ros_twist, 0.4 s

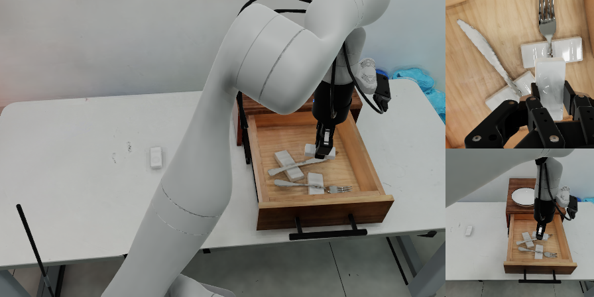R 486 -70 171, 0 -1 -100, -98 -18 0, 30. Camera -179 -82 863, 63 24 -74, 36 -93 0

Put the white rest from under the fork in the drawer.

twist: {linear: {x: 0.106, y: -0.108, z: -0.136}, angular: {x: 0.01, y: 0.01, z: 0.53}}
gripper: {position: 0.000}
